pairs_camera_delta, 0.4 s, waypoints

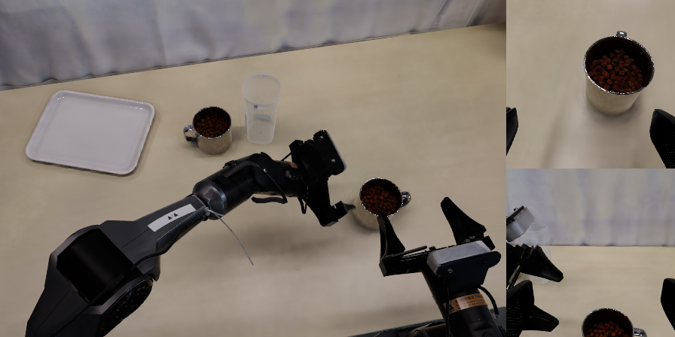R 250 69 632, -21 -80 56, 98 -19 10, 100. L 155 28 770, 72 7 69, 32 85 -41, 99. Camera 819, 0 -46 -89

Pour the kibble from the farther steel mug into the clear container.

L: position x=+29 y=+21 z=+10 rotation rx=-0.9 ry=+2.4 rz=+3.2
